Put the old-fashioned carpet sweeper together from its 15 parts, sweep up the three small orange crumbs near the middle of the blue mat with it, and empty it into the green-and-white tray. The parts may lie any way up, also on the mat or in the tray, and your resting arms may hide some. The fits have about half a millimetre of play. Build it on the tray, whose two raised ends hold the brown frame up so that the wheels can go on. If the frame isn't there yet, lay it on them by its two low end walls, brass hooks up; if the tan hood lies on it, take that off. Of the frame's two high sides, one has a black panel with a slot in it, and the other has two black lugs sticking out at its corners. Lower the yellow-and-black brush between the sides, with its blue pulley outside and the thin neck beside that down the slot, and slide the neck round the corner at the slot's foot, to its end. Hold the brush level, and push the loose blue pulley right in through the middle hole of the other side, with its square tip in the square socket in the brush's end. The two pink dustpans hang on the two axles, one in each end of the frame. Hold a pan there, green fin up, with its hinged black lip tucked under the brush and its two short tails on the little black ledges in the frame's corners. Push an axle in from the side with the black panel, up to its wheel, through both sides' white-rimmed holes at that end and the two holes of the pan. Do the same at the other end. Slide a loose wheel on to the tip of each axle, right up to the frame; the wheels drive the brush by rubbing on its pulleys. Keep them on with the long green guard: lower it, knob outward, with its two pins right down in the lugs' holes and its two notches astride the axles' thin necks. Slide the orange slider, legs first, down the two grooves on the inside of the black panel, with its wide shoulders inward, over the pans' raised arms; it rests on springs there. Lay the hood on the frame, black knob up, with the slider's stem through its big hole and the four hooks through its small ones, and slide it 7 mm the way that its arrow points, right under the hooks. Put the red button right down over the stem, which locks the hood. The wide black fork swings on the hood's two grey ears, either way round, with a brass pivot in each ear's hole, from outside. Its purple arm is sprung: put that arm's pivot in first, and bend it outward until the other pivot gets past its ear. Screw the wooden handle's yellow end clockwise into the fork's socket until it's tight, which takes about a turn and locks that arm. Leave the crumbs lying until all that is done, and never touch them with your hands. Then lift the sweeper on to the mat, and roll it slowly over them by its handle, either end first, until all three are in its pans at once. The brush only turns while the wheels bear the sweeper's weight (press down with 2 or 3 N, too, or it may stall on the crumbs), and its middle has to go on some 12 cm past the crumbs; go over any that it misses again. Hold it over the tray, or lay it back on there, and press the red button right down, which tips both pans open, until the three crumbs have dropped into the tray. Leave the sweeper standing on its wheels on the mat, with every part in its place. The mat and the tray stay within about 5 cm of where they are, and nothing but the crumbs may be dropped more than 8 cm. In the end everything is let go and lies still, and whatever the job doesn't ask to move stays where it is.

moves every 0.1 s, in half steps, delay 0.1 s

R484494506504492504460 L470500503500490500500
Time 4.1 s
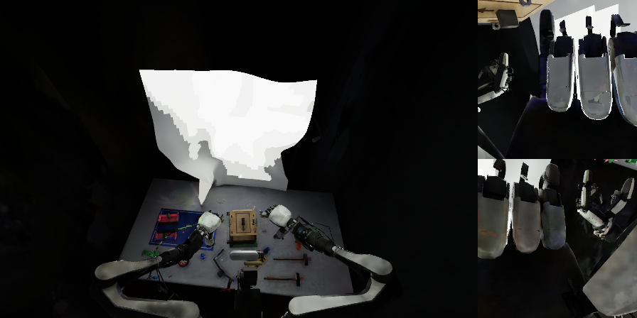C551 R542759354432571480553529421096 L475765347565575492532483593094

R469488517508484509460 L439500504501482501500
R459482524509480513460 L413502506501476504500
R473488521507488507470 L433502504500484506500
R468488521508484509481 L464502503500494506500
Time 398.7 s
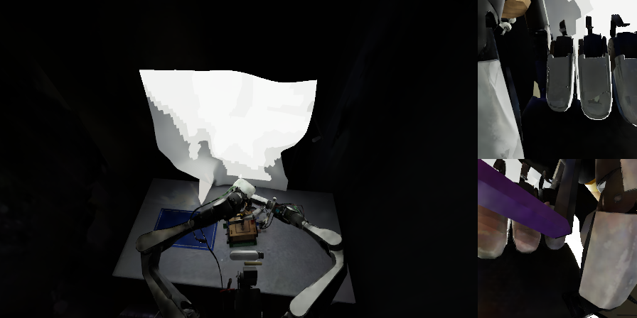C551 R508750364424466445559499419023 L507724364544587478546499589024

L500500500497536497490
L501498499496536496490
L501500499496534496490
L499500499496532496490
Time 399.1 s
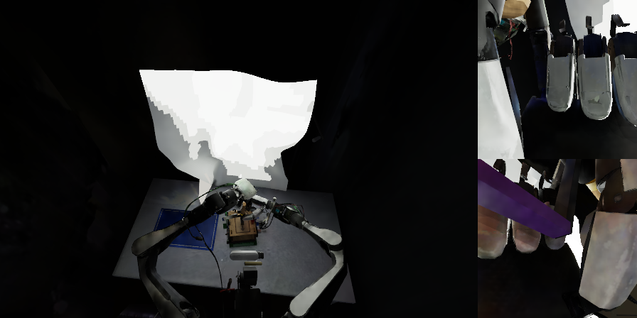C551 R508750364424466445559499419023 L507724364537588469566499575024

L500500497494534497490
L503502497494534497490
L503500497494534497490
L500500497493534498490
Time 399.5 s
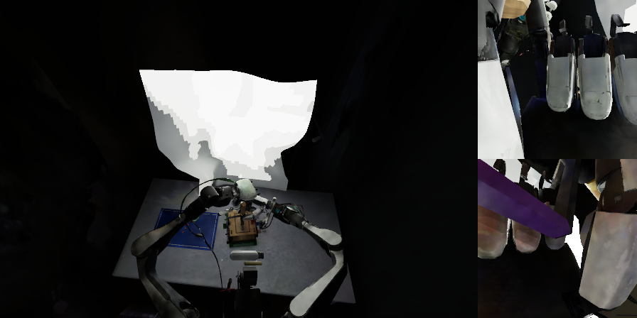C551 R508750364424466445559499419023 L507724364528588461583499556024

L502500496493534498490
L502500496494536500490
L500502497494536500490
L502502496494536500490
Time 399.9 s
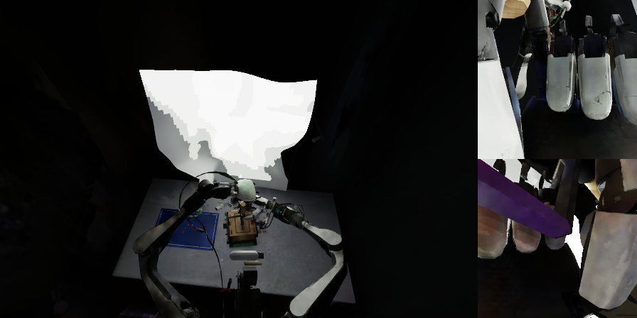C551 R508750364424466445559499419023 L508724364516588454595499530024

L500500497496536501490
L502500496496536501490
L501502499496538501490
L502502496496538501490
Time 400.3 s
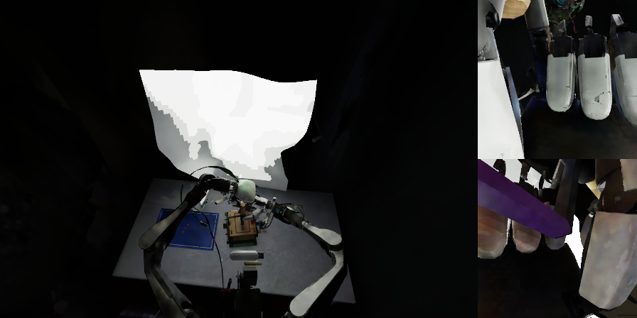C551 R508750364424466445559499419023 L508724364504587452600498505024

L502502496496538501490
L502500496497538503490
L502502496497538503490
L503500494497540503490
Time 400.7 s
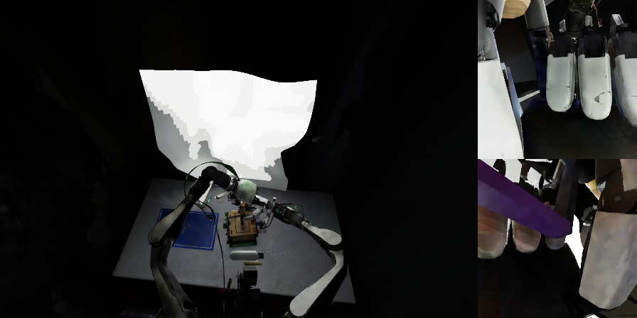C551 R508750364424466445559499419023 L508724364492588452598498479024

L502500496497524503490
L503500497497508503490
hold
hold
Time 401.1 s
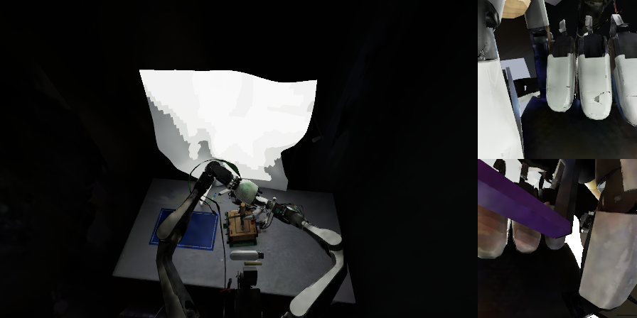C551 R508750364424466445559499419023 L508725364486587453595499470024

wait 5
L500500497499502501525
L499500499499502501525
L499500499500502500520
L501498504501498499512
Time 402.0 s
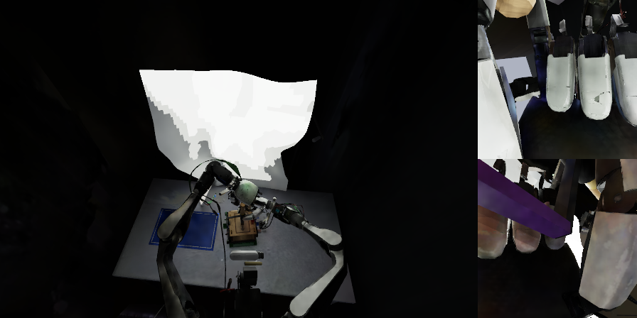C551 R508750364424466445559499419023 L508725363484586452595500468032

L501498504501498499508
L503498503501500499506
L501498501501500499505
hold
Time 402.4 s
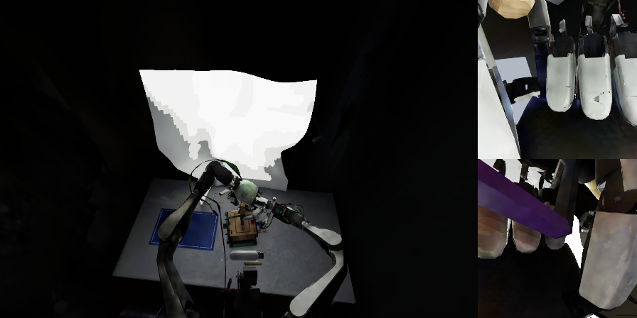C551 R508750364424466445559499419023 L508725363484586452595500469038

hold
L499498501500484500500
L499498501500468500500
L496498501501462499500
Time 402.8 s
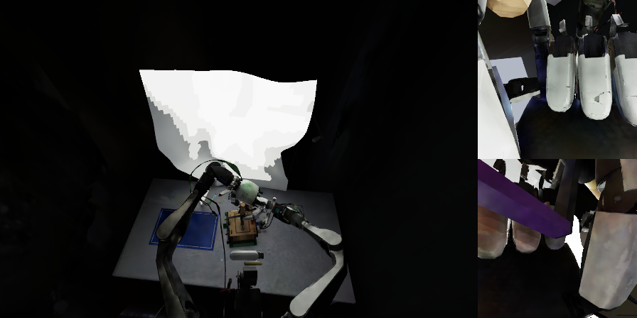C551 R508750364424466445559499419023 L509725363489586450598500479038

L493498501503462497500
L493498501504462499500
L496498501504462499500
L497498500504464499500
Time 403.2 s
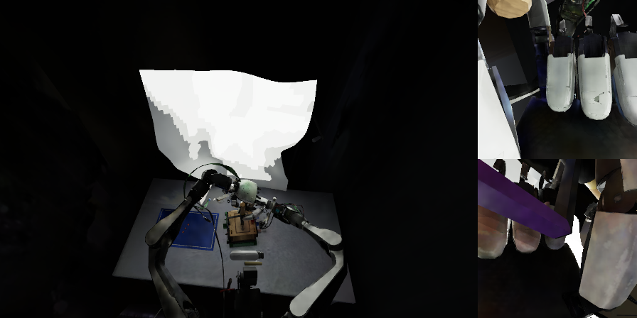C551 R508750364424466445559499419023 L508725363502586449600500505038

L497498500503464497500
L496498501504464499500
L497498503504464499500
L499496501504464499500
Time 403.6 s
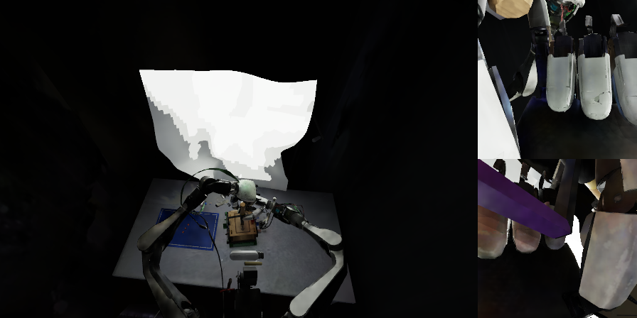C551 R508750364424466445559499419023 L508725363516586451595500531039

L500496500504464499500
L499496499506464500500
L499498499506466500500
L500498500506468500500
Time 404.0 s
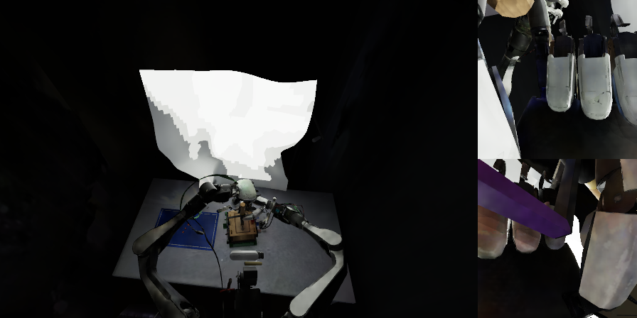C551 R508750364424466445559499419023 L508725363528585457583500555039

L500498500506466500500
L500498500504466502500
L500498497506468503500
L500500497504468504500
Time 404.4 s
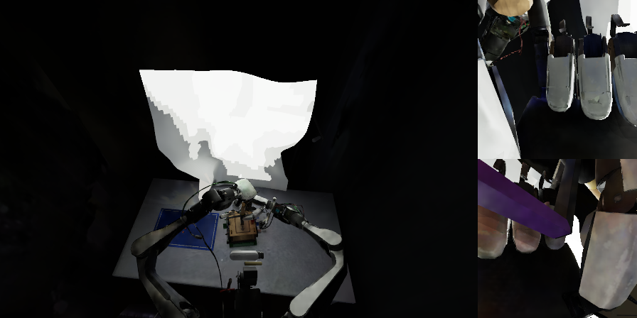C551 R508750364424466445559499419023 L508725364538585464569500573039

L502502496503468506500
L502502496501466504500
L502500496503466503500
L502500496504466504500
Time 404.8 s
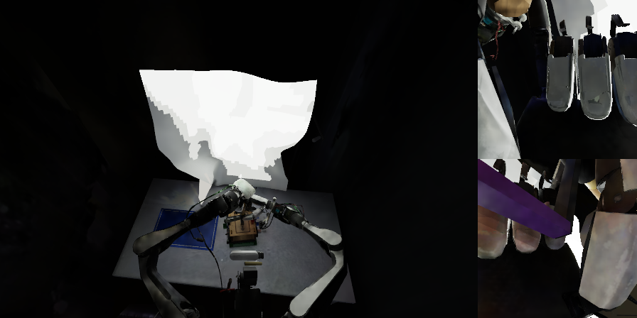C551 R508750364424466445559499419023 L507725364547585477545500590039

L502500496501466504500
L503502494501466504500
L504502496501466504500
L503504497501466504500
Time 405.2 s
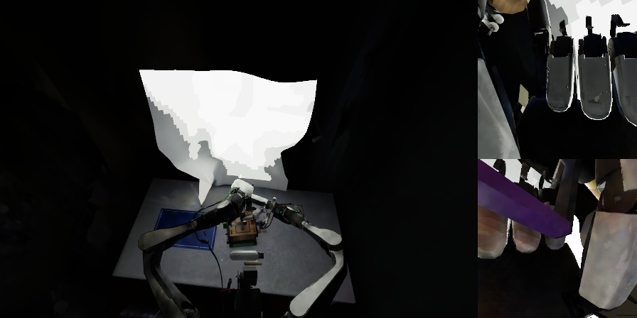C551 R508750364424466445559499419023 L507724364551585490520499598039

L503502497498464504500
L501502499498464504500
L501502499500464503500
L504502496500464503500
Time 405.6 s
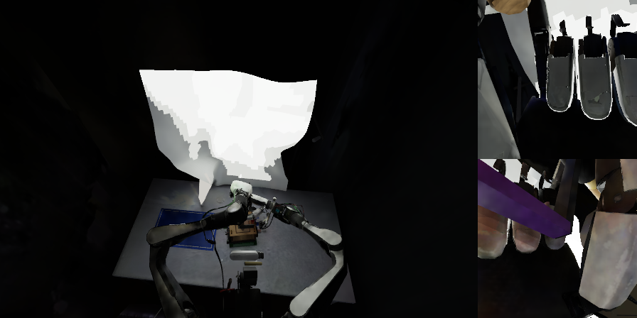C551 R508750364424466445559499419023 L507724364552586501498500600039

L504502496498464504500
L506502497500480503460
L504502499500494503460
L501502499500500503473
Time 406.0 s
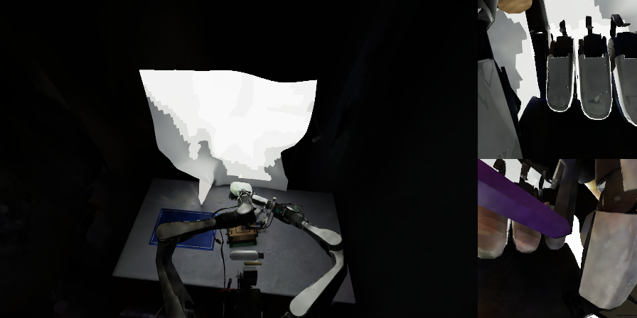C551 R508750364424466445559499419023 L508724363550586510480500598024

L500502500500500500480
L500502500500498500480
L499502499500500500480
hold
hold
